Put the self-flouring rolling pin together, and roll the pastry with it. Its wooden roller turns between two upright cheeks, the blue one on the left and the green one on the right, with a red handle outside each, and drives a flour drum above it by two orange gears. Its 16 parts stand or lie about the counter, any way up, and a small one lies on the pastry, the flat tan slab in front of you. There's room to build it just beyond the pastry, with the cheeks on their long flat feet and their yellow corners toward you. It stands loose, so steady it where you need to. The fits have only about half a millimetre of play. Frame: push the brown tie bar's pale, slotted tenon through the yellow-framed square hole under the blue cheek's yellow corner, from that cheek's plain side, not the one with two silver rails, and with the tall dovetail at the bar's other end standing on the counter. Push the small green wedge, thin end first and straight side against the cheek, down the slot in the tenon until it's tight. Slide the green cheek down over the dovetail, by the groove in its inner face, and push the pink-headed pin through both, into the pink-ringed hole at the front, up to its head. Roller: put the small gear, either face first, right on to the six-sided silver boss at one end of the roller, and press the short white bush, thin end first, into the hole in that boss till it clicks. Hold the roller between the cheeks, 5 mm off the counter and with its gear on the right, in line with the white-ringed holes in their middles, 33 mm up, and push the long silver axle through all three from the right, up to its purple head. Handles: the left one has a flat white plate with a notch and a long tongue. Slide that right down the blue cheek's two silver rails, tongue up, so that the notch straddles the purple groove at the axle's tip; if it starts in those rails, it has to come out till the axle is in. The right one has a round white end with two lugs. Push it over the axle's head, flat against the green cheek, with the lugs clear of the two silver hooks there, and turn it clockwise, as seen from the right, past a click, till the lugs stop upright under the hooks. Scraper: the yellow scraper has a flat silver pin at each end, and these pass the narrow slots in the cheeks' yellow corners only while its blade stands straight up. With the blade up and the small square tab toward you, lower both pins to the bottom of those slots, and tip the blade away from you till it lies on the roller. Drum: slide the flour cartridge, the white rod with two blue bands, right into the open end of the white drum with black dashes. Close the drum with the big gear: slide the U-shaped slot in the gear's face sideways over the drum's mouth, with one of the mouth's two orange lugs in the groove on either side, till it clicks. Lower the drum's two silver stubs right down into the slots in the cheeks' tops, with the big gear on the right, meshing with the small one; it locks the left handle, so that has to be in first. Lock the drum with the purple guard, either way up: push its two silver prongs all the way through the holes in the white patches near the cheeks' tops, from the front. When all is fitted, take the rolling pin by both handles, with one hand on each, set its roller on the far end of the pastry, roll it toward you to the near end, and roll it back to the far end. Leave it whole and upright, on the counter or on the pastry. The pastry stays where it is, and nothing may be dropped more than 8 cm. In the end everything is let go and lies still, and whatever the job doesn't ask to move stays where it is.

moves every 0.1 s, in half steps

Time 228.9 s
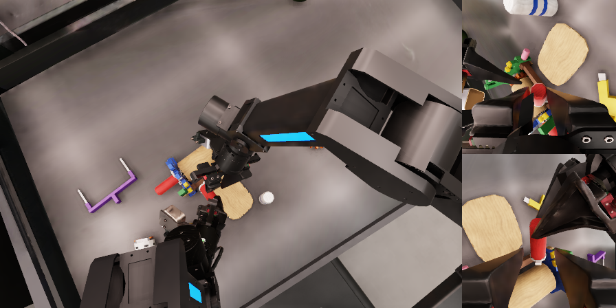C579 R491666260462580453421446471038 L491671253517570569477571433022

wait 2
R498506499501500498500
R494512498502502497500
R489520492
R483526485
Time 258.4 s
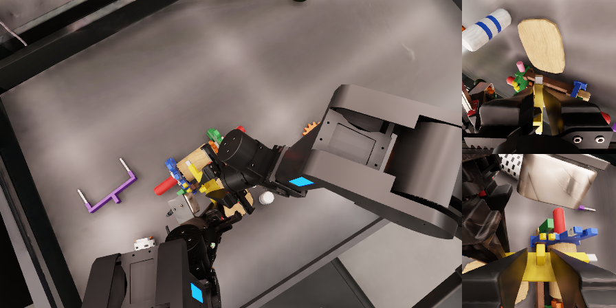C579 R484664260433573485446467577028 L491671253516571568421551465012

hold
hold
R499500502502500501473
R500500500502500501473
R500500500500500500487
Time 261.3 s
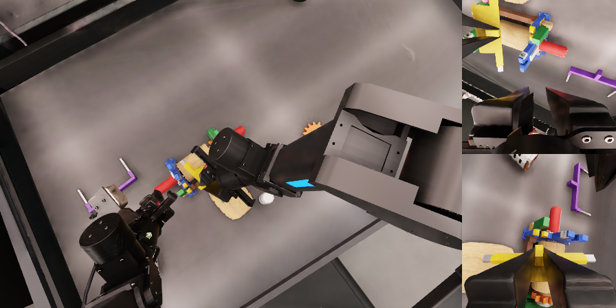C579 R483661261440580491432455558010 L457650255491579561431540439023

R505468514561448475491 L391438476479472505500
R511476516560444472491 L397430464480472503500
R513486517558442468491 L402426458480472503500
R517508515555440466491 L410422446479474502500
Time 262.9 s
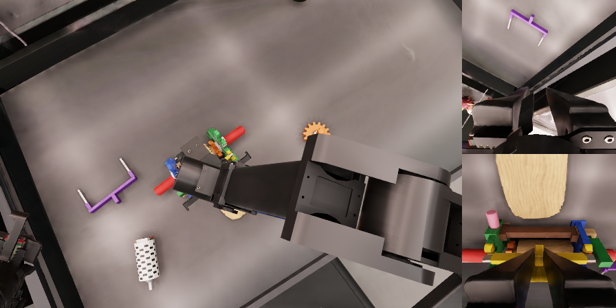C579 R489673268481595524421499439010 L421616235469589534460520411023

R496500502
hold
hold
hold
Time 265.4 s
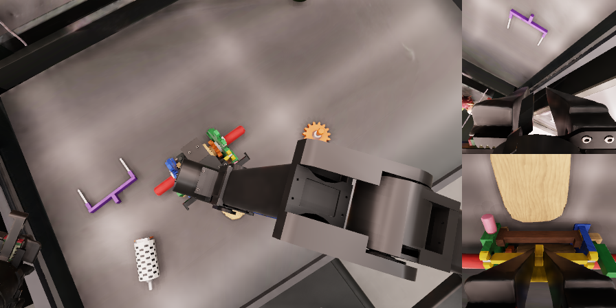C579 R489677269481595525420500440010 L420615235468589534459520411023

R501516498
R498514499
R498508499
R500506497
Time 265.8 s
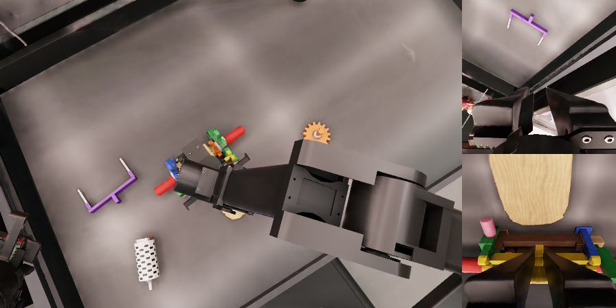C579 R489678269481595525420500440010 L420615235468589534459520411023

R500506497
R498506499
R498506499
R498504499
R498504499
R498504499
R498504499
R498504499
R498504499
R498504499
R498504499
R498504499495500496491
R500504500489500492491
R501504498478498486491
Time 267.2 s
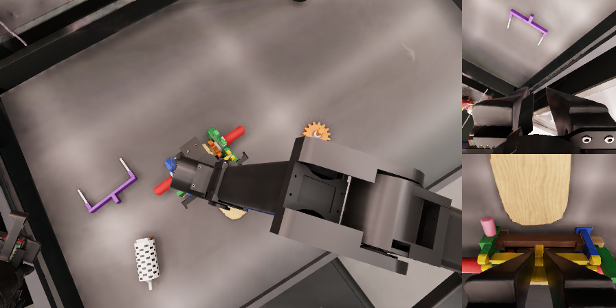C579 R489678269484596523420501440010 L420615235468589534459520411023

R502504497470498480491
R504504498467500478491
R505502496467500478491
R505502496473500483491
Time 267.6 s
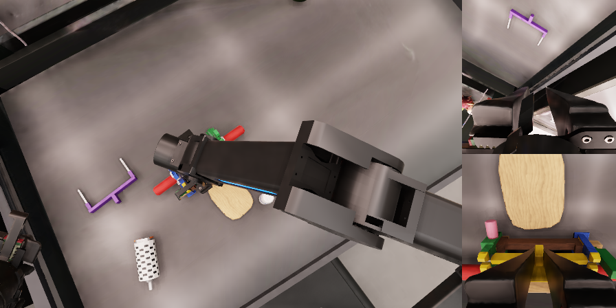C579 R488677269499600503420501440010 L420615235468589534459520411023

R507504498480498487491
R507504498490498493491
R505506496
R505506496
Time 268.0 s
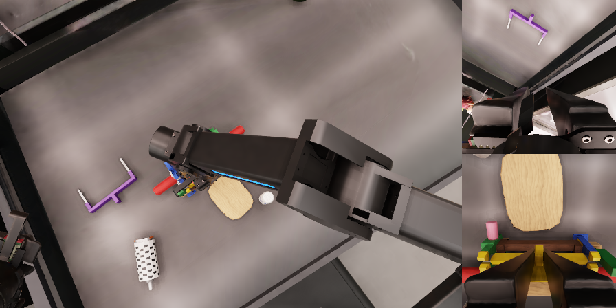C579 R488677269503600495420500440010 L420615235468589534459520411023

R505506496
R505506496
R505506496
R505506496
R505504496
R505504496
R505504496
R505504496
R505504496
R504504498
R501502498
R500500500501500498491
R500502500503500500514
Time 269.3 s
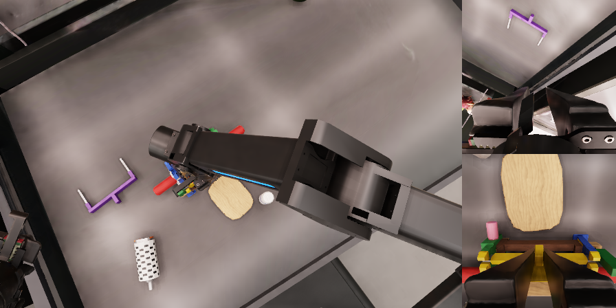C579 R488677269504600495420500440011 L420615235468589534459520411023

R500502500503500500512
R500500500500500500508
R498492503
R498490506
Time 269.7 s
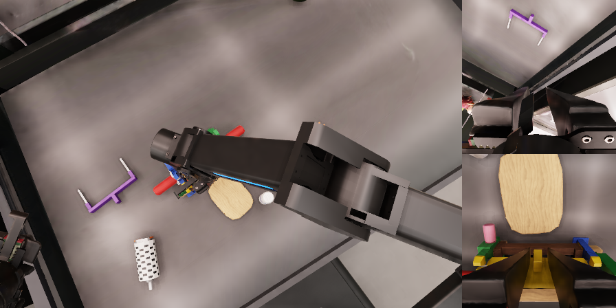C579 R489678269503600495420500440021 L420615235468589534459520411023

R498490506
R496484505
R495476504
R499464502
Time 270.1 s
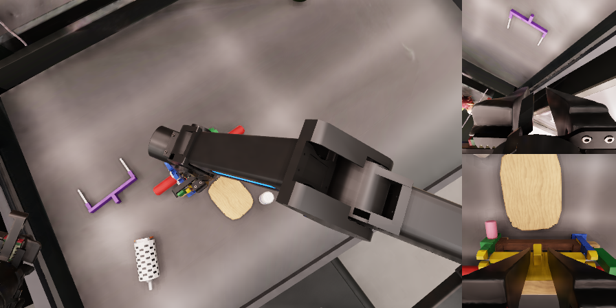C579 R488676269503600495420500440021 L420615235468589534459520411023

R504456501
R525458493495500496512
R547464487492502494512
R582478473487502490518
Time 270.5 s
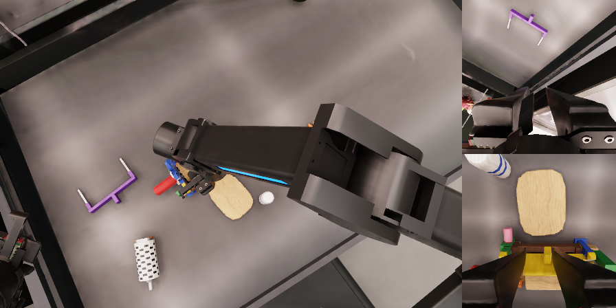C579 R496668267507599491420501440035 L420615235468589534459520411023

R602486463484502491513
R602488459483502493506
R595486458485504494500
R567488470490502497500
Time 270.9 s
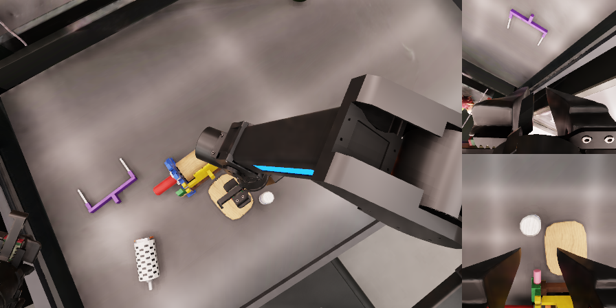C579 R515666260514597482419501442044 L420615235468589534459520411023

R544490478493502500500
R517494490
R502496497
R497496500
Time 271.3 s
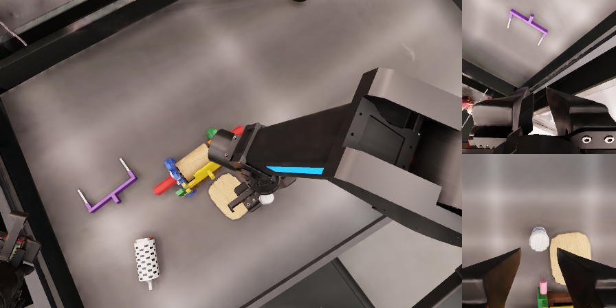C579 R520665257515597479418500443044 L420615235468589534459520411023

R498496499
hold
hold
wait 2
R501506498
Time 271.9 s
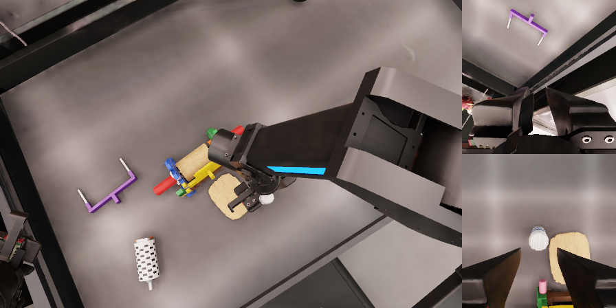C579 R520665257514597479418499443044 L420615235468589534459520411023

R502514494
R504526491
R508538489
R508538489
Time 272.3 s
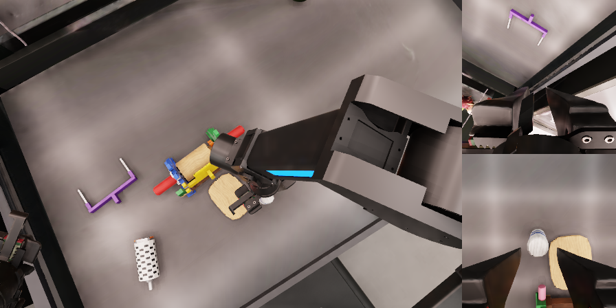C579 R521669256514597479418499442044 L420615235468589534459520411023

R506532492
R502522494
R501516496
R500510497
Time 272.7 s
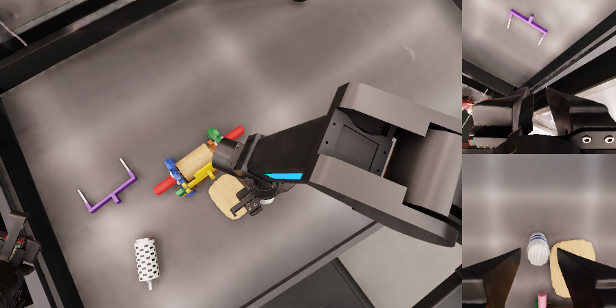C579 R521672255514597479419499442044 L420615235468589534459520411023

R502506497
R502504497
R502504497
R502504497
R502504497
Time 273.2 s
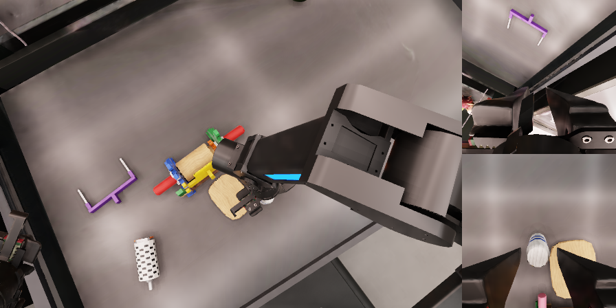C579 R521673255514597479418499442044 L420615235468589534459520411023

hold
hold
hold
hold
R500500500501500498460
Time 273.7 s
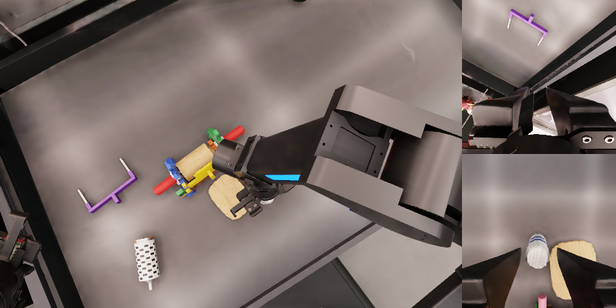C579 R521673255514597479418499442037 L420615235468589534459520411023

R500500500501500498460
R502500501501500498472
R503500502500500500474
R502500501500500500474
R502500501500500500474
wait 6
R503492500 L503518502497506500510
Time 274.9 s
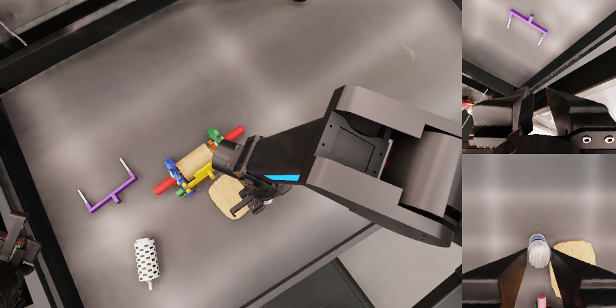C579 R521673255514597478418499443028 L420616235469589534459519411025

R503486500 L508536503494514501510
R496468505499500502490 L517576500489528502515
R490452510496502505490 L527606497484538501511
R491436518483508513490 L537626490482548501515
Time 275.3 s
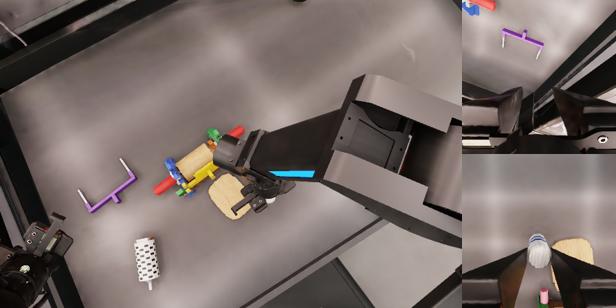C579 R522667256513596476417497444028 L424631234474591531444512418045

R492426524471516519490 L541630485482554504511
R490410540462524531490 L549628477485556504516
R487400548456528542490 L556624472486556502511
R486398552458528546490 L561618465488558503505
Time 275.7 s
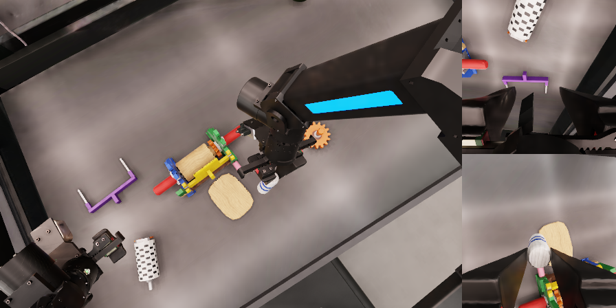C579 R521651265488588454412469463027 L434656228484595527419503441062

R489402549466526547490 L565614459489558502500
R489424534475518537490 L569602454492556501500
R489444524484512528490 L568588455493552500500
R490468510493504517490 L552562466496540499500
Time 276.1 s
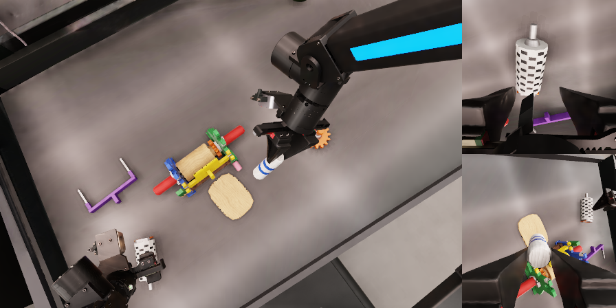C579 R521639272466576445417448480027 L445675219492597524404499471062

R488480503497500510490 L538540476498528499500
R490488500498500506490 L521518488501516498500
R490490500 L515508493501506498500
R490490503 L510502497
